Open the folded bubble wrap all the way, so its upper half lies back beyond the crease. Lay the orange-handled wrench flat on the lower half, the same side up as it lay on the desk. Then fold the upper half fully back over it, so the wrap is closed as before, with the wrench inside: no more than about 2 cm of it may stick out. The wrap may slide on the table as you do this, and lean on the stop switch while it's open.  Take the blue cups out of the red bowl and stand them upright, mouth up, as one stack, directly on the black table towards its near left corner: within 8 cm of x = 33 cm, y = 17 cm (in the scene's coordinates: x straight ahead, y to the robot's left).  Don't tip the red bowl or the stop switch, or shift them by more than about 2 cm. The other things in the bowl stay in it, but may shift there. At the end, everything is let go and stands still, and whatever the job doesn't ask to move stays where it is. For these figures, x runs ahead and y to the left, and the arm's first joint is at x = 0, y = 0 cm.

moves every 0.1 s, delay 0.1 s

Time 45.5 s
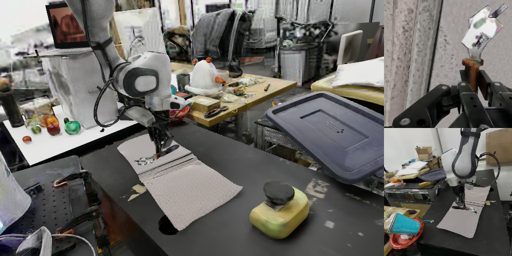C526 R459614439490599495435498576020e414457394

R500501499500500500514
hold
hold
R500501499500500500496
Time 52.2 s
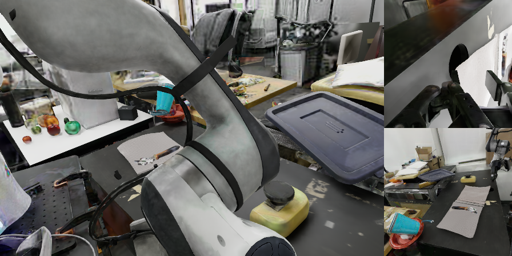C526 R480606348465559573480419555039e433476335

R511510503505500496500
R512508503505501496500
R512507503505501496500
R511506503505501496500
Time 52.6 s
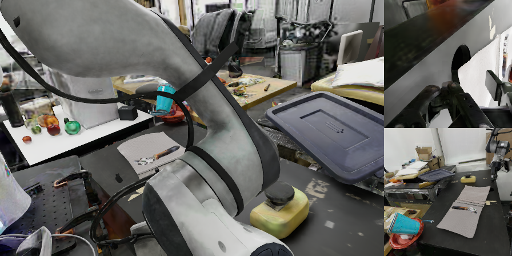C526 R480607348465559573479419555039e434477334

R511506503504501496500
R509505502504500497500
R505504501503500498500
R503501501
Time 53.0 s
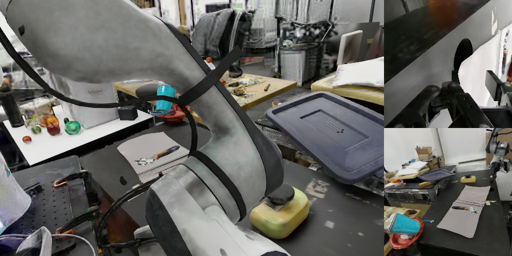C526 R482609349467558575477418553039e435479334

R500499500
R499497500
R499497500
R499497500
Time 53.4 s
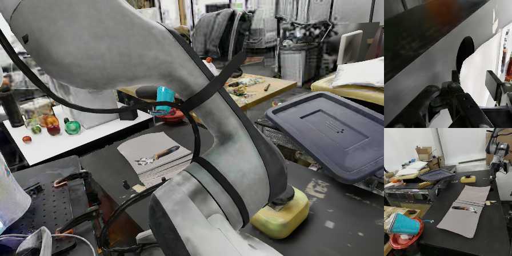C526 R483609349468557576477418552039e435480333

R499498500
R498499500
R498499500
R498499500
R498499500
R499499501
R499499501
R499499501
R499499501
R499499501
R499499501
R499499501
R499499501
R497503503
R495509505
R494512508499500501500
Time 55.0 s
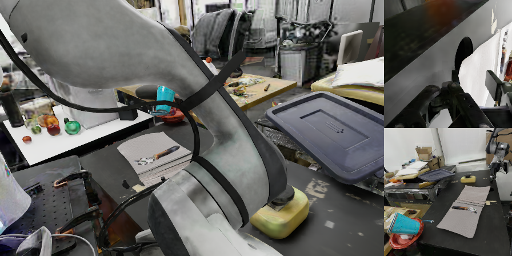C526 R482609349467556576477417551039e435480334

R494515510
R496514513
R497512515
R497509515498501498500
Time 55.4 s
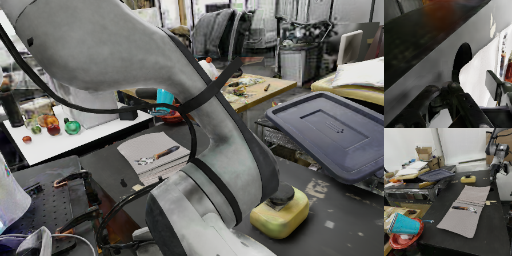C526 R479611352466555576478417551039e436480335

R498506515498501498500
R498503514498501497500
R498502514498501497500
R498486515497499497500
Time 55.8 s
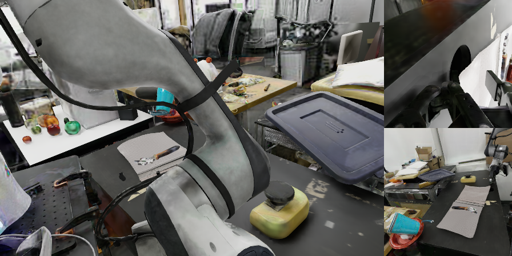C526 R478612356465555576479417551039e436478337

R497472516495498498500
R497456518492495498500
R496445519489492499500
R491439523484489500500
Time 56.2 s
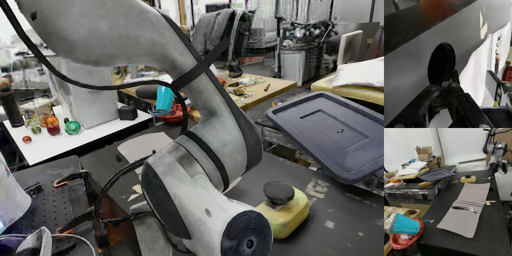C526 R477604361464557573476418552039e432472341

R486437527481486502500
R481440533478485502500
R479444537476485501500
R477451539474487500500
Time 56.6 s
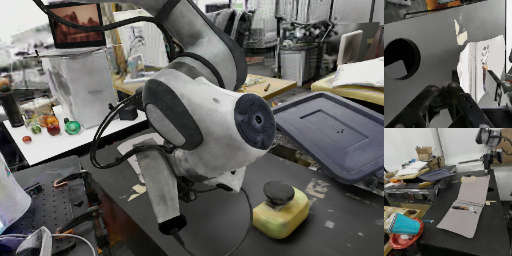C526 R475586370454568558469427561039e422457351

R477456540473488499500
R478465537473490497500
R481472534472491495500
R483479532473493493500
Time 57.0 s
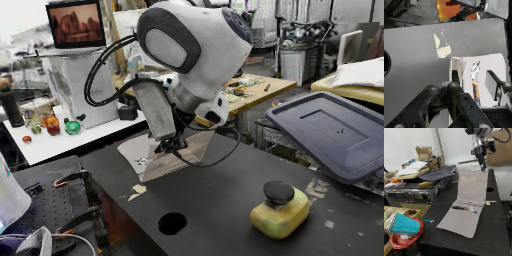C526 R467572384446578533461442571039e408447362

R485483532473494491500
R491490522480496491500
R492492523481498489500
R491493525481499488500
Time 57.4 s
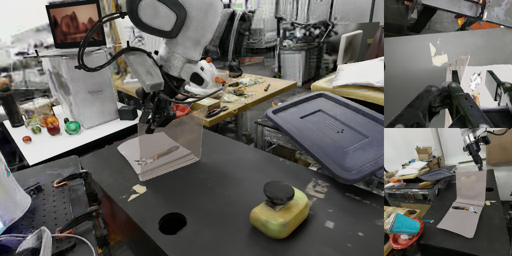C526 R461566395449585511453461579039e397442367

R494494522483500488500
R491494528483499487500
R490494532483500486500
R491496529484500487500
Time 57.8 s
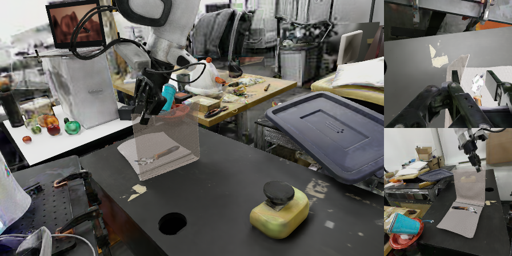C526 R455563405457590494449481584039e390440370

R490498532484500487500
R489501534483500486500
R492502530486500487500
R491506533486500487500
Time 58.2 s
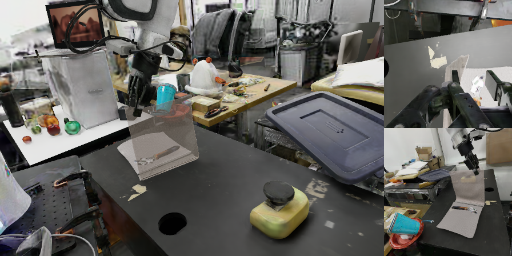C526 R450563413464591481447497585039e386439372

R490508535485500487500
R493509532487500488500
R492514536487500488500
R492518539487500489500
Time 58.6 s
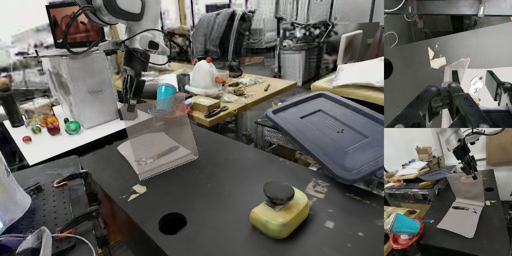C526 R443564421474591468447515584039e385439375

R494519538488501490500
R494523542488500489500
R494525544489499487500
R495524542490498487500
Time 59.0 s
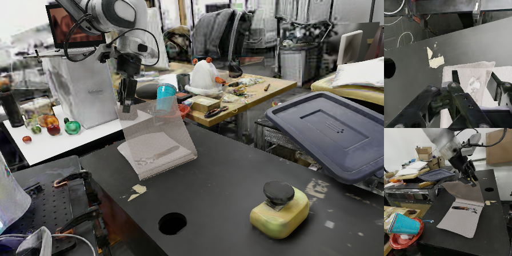C526 R437569430485588455450532580039e388441381

R494526544492497486500
R494529544493497485500
R494530544494496485500
R493535545495496485500
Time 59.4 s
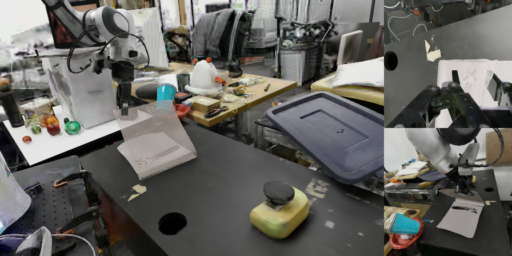C526 R433575438498585448452545575039e393444387

R493539545496495485500
R493542544497495486500
R494546542498495487500
R496546539499495488500
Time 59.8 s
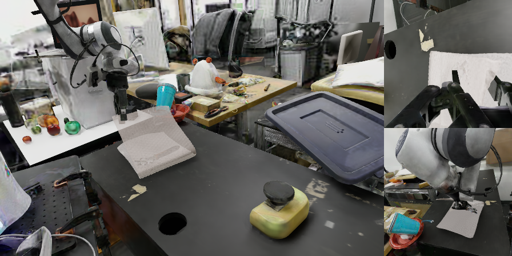C526 R429584447513581443455556570039e397450397

R498544536500495489500
R501534529501497493500
R503530526502498494500
R504527524502498495500
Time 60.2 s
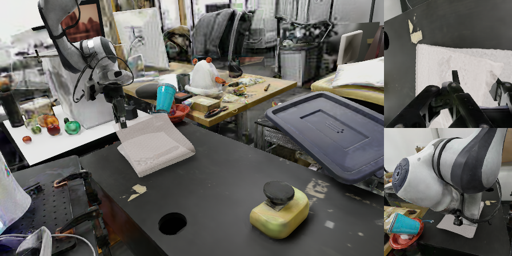C526 R426594452524578442457562566039e400456406

R505525523503498495500
R503524522503497495500
R502523521503498496500
R502521520502498496500
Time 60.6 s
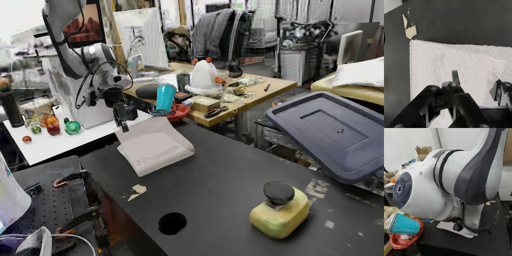C526 R427599454528577443459564565039e401460410

R502520519502498497500
R502519519503498497500
R502519519503498497500
R502517518503499497500
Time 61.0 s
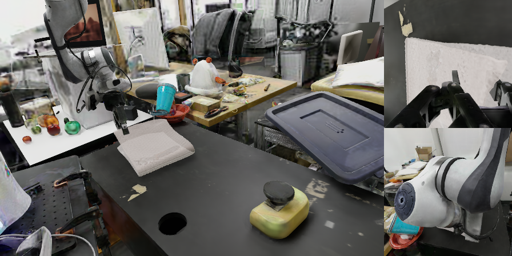C526 R426602455531576443459565564039e401462412

R502515517503499498500
R502513516503499499500
R503511516
R503510515503499499500
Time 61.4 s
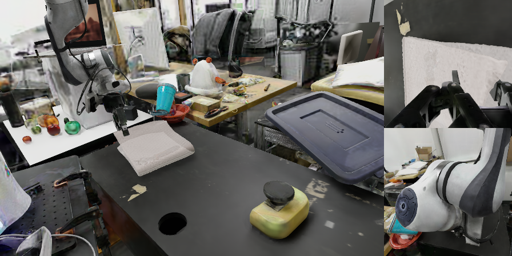C526 R426603456533575443460566564039e401463413

R503510515
R502509512
R501507508
R500504505
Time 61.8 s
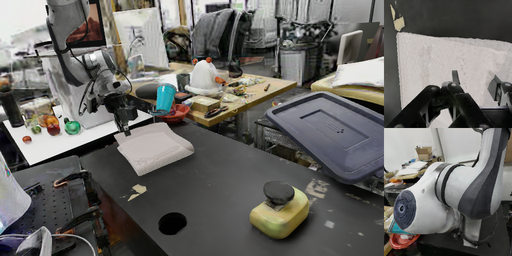C526 R427605459534576445459565565039e402464414

R500501502
hold
R500498499
R500498499
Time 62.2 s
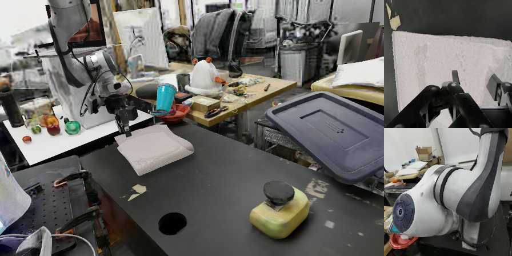C526 R427607460534577445460564565039e402466415

R500498499
R500498499
R500498499
R500498499
R500498499
R500498499
R500498499
R500498499
R500498499
R500498499
R500498498
R500498498
R500499498
R500499498
R500500498
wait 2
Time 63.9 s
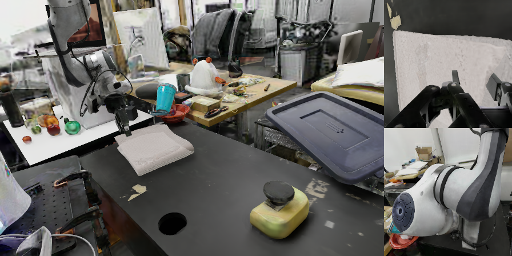C526 R427606460534577445460564565039e402465415

hold
hold
hold
hold
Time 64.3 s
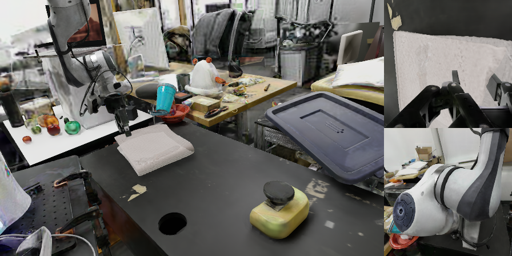C526 R427606459534577445460564565039e402465415

R493501511
R486502522
R480492532501499501500
R476484539502499501500
R486468540504497504500
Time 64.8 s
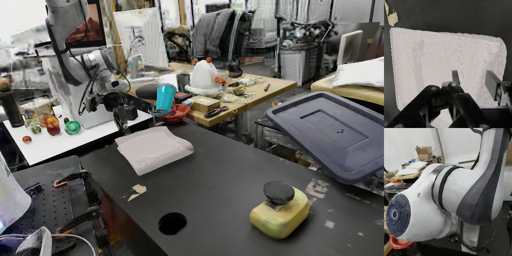C526 R424605465536577448458563565039e400465416

R498455539506494507500
R516447539508491510500
R529445539509489512500
R535448541511487514500
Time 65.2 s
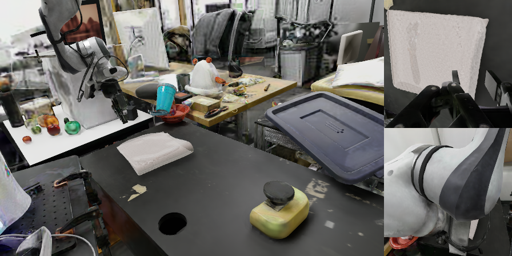C526 R425593477537582456452557566039e398461413

R536453542512486515500
R536459544512485515500
R536462547512485515500
R533470546511486515500
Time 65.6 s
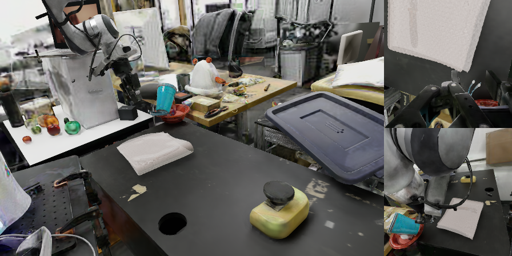C526 R437577489533590472437544564039e399456406

R530478544510487514500
R528484542509488514500
R517493532507491511500
R518498534507492512500
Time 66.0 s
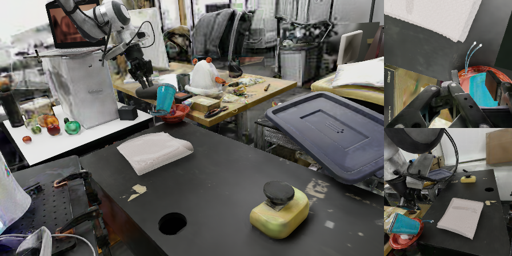C526 R447567499528595485426532559039e402456403

R520501538507491513500
R526500544508489514500
R522503536507492512500
R525505538507492513500
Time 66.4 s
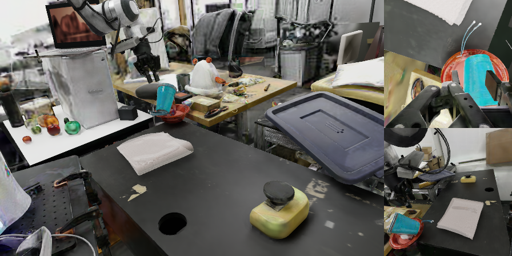C526 R454564508521597493418522553039e406459404

R526506540508491514500
R529506545509490515500
R531507544508490515500
R529509540507491514500
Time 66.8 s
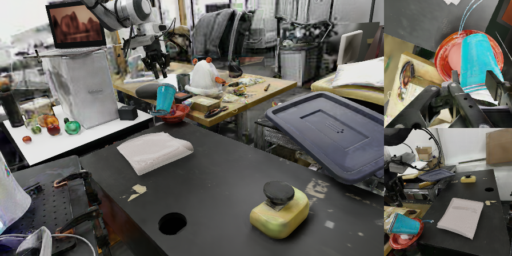C526 R460563516515599500413513547039e411465407

R525510535506492513500
R520510529505494512500
R516509524504495511500
R514508520503496510500
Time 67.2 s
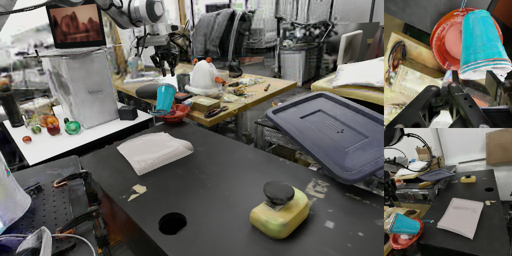C526 R467564524508600506409505540039e417473411

R512507516503497510500
R511507514502497509500
R510508513502497508500
R509508513502498508500
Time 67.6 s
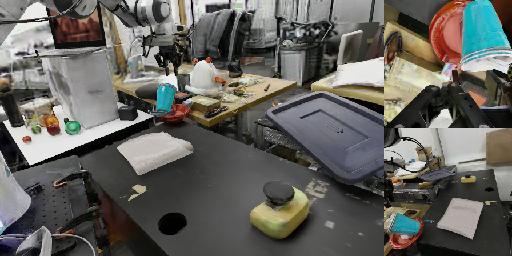C526 R470564528504600508407500537039e419479414

R508508512502498508500
R507508510502498507500
R506507507502499507500
R504507504501500506500
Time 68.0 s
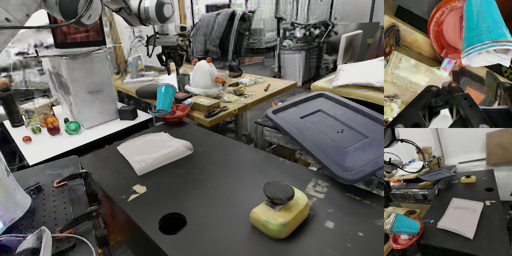C526 R471565531501600509406498535039e420483416

R503507502501500506500
R503507501501500505500
R503506501501500505500
R504505501501500504500
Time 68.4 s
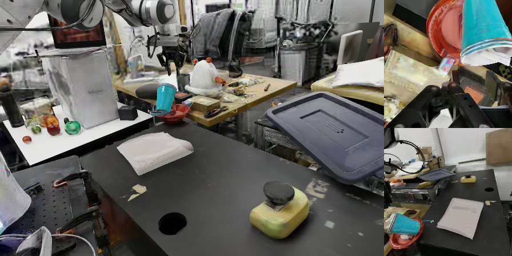C526 R471566531499600510406496534039e421485417

R505502501501500503500
R504499501
R503498501
R501497500
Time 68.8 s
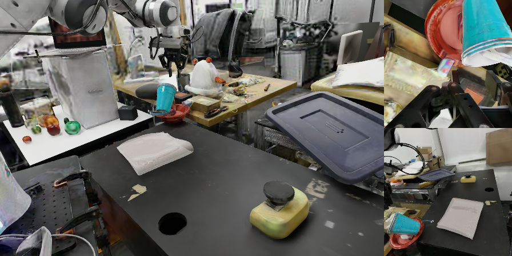C526 R472567531496599510406493534039e422487417

R499498500
R498499499
hold
R499500498
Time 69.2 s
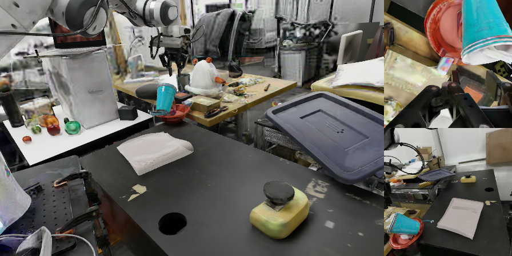C526 R472567532496599511406492534039e422488417

R500500498
R500500498
R500500498
R500500498
R500500498
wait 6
R500512497
R499525496
R500525497
R500528500
R500526503503501499500
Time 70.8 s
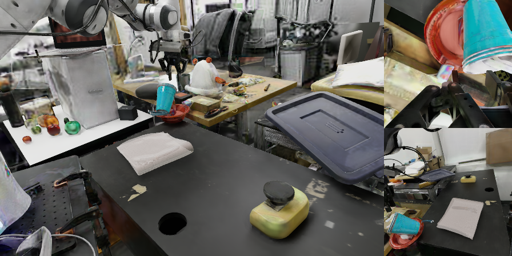C526 R471572530496600509406493534039e422488417

R500524505503502499500
R500523506503502499500
R501520507502502499500
R501518508503502499500
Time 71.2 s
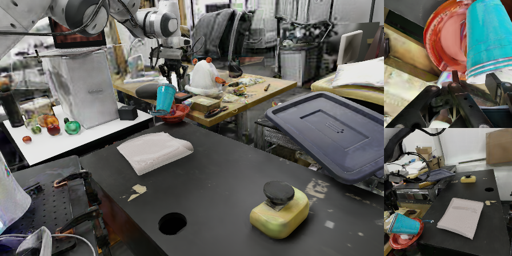C526 R471578528496600509406493533039e423488416

R501516509503502499500
R501514510503502499500
R501514509503502500500
R502514509503502499500
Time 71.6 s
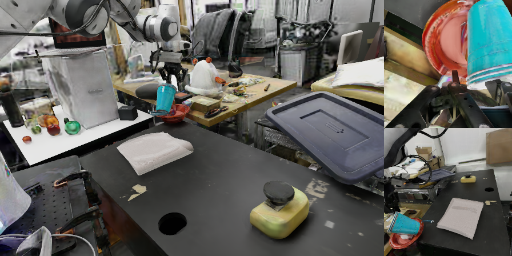C526 R470581528496600509406493533039e423488416

R502515509503502499500
R502513509502502499500
R502511510502502499479
R503508510502502499479
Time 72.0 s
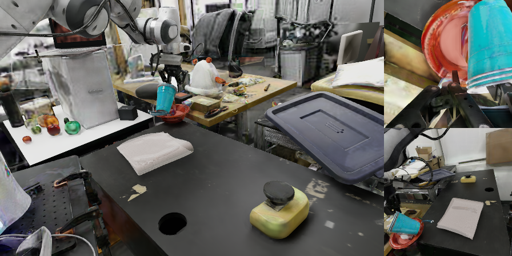C526 R470583528495600509406493533038e423489416

R503507511503502499481
R503506511503502499491
R503506511503502499500
R503506509502502499500
